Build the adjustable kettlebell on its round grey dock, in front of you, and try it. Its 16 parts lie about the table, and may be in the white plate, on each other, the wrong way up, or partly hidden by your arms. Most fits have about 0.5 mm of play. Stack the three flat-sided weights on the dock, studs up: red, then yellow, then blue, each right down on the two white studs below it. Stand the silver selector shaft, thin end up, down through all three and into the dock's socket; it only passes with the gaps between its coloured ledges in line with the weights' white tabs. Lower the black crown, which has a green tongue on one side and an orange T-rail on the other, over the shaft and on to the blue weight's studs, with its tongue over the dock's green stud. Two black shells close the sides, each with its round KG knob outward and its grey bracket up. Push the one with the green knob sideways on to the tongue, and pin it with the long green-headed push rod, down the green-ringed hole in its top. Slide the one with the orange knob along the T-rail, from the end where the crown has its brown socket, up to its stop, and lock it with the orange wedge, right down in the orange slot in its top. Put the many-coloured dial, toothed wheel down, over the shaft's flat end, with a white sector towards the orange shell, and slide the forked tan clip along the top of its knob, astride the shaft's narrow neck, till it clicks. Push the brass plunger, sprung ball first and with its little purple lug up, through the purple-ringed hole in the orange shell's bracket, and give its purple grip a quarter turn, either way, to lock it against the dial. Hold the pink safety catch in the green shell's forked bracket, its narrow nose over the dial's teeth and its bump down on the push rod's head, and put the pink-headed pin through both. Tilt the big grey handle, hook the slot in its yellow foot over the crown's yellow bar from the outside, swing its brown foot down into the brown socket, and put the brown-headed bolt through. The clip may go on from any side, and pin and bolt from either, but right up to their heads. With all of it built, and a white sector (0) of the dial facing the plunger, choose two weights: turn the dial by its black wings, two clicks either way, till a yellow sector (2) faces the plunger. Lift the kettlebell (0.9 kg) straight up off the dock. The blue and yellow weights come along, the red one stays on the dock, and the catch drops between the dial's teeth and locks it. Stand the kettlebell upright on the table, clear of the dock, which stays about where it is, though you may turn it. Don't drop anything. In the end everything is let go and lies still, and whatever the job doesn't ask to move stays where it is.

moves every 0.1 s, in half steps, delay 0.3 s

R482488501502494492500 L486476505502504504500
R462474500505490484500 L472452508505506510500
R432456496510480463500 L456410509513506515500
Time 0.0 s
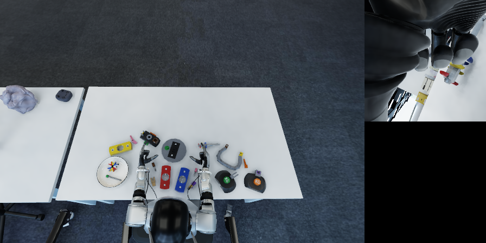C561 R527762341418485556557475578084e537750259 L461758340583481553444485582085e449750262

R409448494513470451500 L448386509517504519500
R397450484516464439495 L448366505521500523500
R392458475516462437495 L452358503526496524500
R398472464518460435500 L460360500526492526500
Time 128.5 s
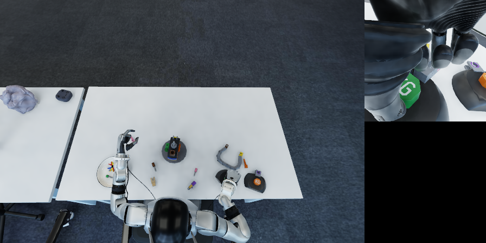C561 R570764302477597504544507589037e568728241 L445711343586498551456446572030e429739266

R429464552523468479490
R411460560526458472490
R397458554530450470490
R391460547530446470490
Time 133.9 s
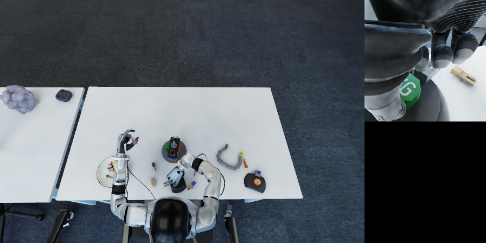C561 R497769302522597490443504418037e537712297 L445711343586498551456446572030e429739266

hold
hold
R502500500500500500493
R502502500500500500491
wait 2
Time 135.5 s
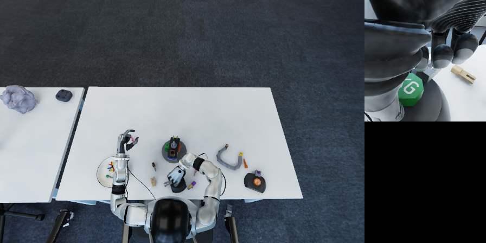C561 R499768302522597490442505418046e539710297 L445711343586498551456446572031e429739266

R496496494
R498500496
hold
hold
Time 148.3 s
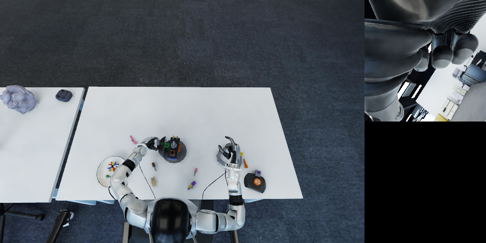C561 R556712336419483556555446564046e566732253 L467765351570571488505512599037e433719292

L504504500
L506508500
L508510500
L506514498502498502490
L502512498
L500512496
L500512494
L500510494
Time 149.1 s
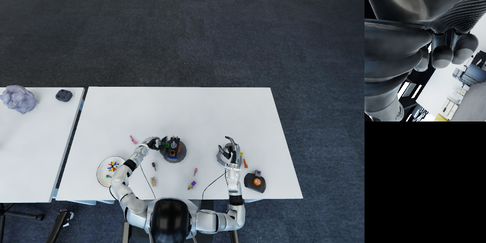C561 R556712336419483556555446564046e566732253 L469765351570570489505510599037e433720292

L498512494
L498512494
L498508496
L498506498
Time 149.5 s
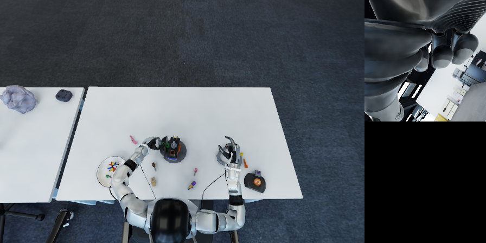C561 R556712336419483556555446564046e566732253 L469765351570570490504510599037e433720292

L500504498
hold
hold
hold
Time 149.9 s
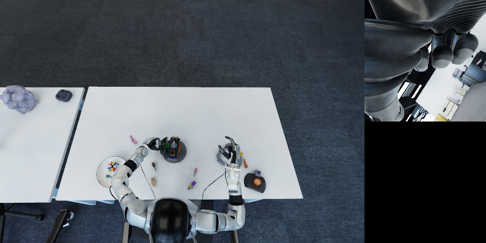C561 R556712336419483556555446564046e566732253 L469766351570571489505511599037e433720292

L502500498
L504500498
L506500498
L504500500
L508500500
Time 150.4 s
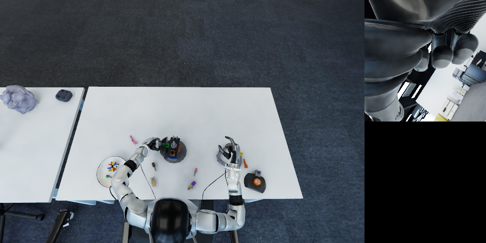C561 R556712336419483556555446564046e566732253 L469766351570571489505511599037e433720292

L510500497
L512498497
L516498497
L514500497
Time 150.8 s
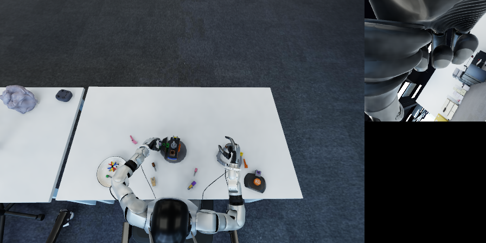C561 R556712336419483556555446564046e566732253 L470766351569571489504511599037e433720292

L512500497
L512500497
L512500497
L512500497
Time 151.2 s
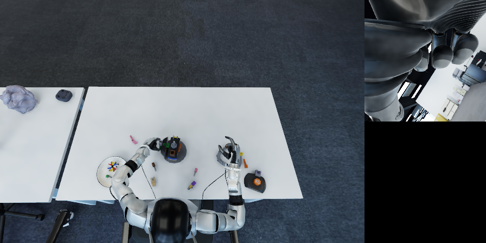C561 R556712336419483556555446564046e566732253 L470766351569572490503510599037e433720292

L512500497
L510500497
L510500497
L510500497
L510500497
L510500497
L510500497
L510500497
L510498497
L510498497
L504500498
L498498500
L492498500
L488498501
L486498503
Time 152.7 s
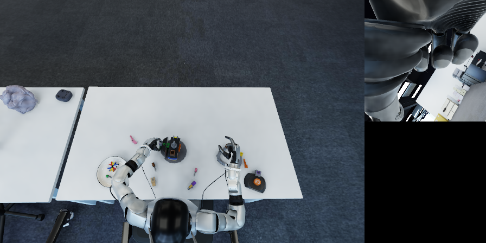C561 R556712336419483556555446564046e566732253 L471766350569572490504511599037e434720292

L488500503
L488500503
L488498503
L490498503
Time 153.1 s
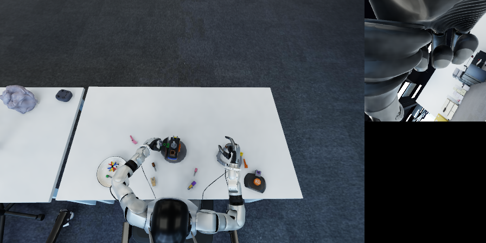C561 R556712336419483556555446564046e566732253 L471766350570571488506511599037e434721292

L492500502
L496500500
hold
hold
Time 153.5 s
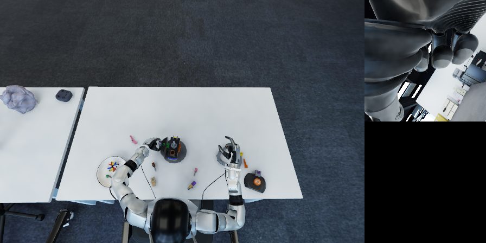C561 R556712336419483556555446564046e566732253 L470766350570571489505511599037e433720292

hold
hold
hold
hold
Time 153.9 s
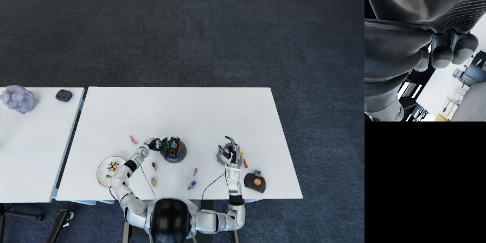C561 R556712336419483556555446564046e566732253 L470766350569571489505511599037e433720292

L504498500
L506498500
L506498500
L506498500
L510498499
L512498499
L514498499
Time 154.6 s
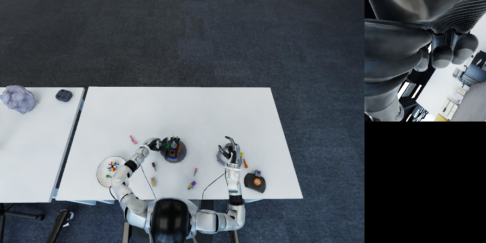C561 R556712336419483556555446564046e566732253 L470766350569571489504511599037e433720292

L514498499
L512498499
L512498499
L512498499
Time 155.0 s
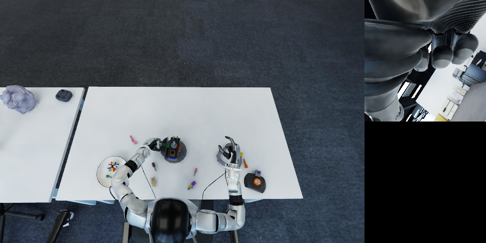C561 R556712336419483556555446564047e566732253 L471766350569572490504511599037e433720292

L510498499
L510498499
L508498498
hold
hold
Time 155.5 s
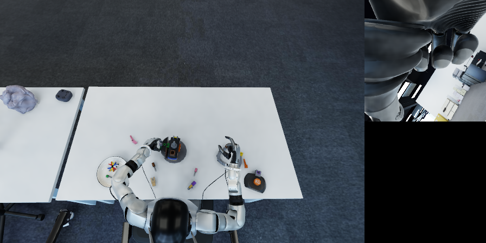C561 R556712336419483556555446564047e566732253 L471766350569572490504511599037e434720292

hold
hold
L504500500
L508500500
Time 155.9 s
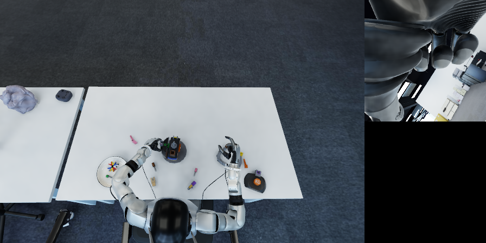C561 R556712336419483556555446564047e566732253 L472766350569571489504511599037e434721292

L512500499
L516500499
L516500499
L514500499
L510500499
L506500502
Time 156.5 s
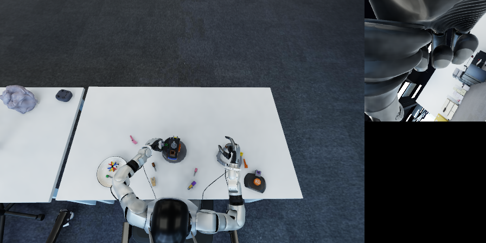C561 R556712336419483556555446564047e566732253 L474766350569571489505511599037e434721293

hold
hold
hold
hold
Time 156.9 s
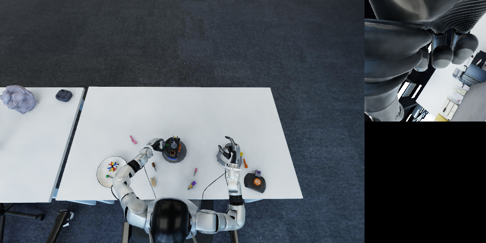C561 R556712336419483556555446564047e566732253 L475766349569572489505511599037e435721293

L502500500502500500514
hold
L502500500500500500496
L500500498500500500492
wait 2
